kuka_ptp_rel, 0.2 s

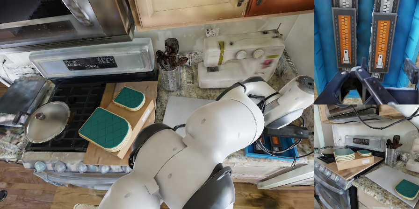R joints -38 45 -15 -82 19 129 -55, 499 -551 87, 10 0 -100, 6 100 0, 62. Camera 142 -205 847, 53 16 -83, 7 -99 -15

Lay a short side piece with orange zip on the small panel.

PTP_REL {A1 -0.16, A2 1.61, A3 0.19, A4 -0.01, A5 0.33, A6 1.13, A7 0.06}
GRIP(61.9)
